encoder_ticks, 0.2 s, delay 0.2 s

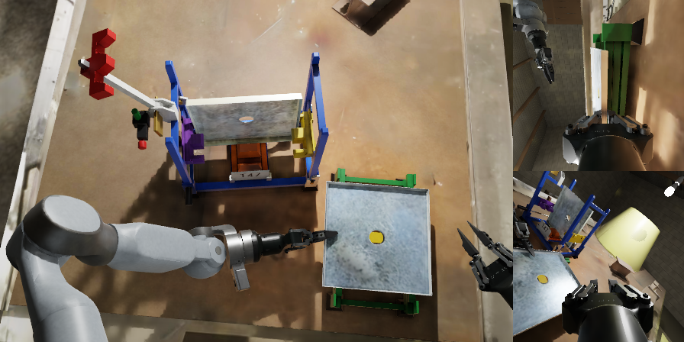R joints -96 -30 -12 120 21 39 49, 387 -330 222, 83 48 -28, 54 -57 62, 21. L joints 1 -56 104 -88 27 6 -45, 389 -97 61, 25 -96 -14, 0 14 -99, 12. Camera 156 56 1149, 32 3 -95, 8 -100 0
961,1710,1908,3411,2286,2494,2602,21,2064,1412,3231,1042,2353,2112,1537,12

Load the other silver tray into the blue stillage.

961,1710,1908,3411,2286,2493,2601,21,2075,1421,3217,1046,2358,2095,1478,0
